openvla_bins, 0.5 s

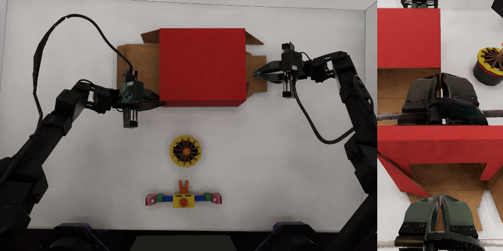R 207 -149 813, -83 3 56, 1 -100 7, 0. L -77 -65 775, 84 4 54, 0 100 -7, 3. Camera 854, 1 -7 -100

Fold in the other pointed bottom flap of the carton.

144 79 116 123 151 174 0 128 128 128 128 128 128 0
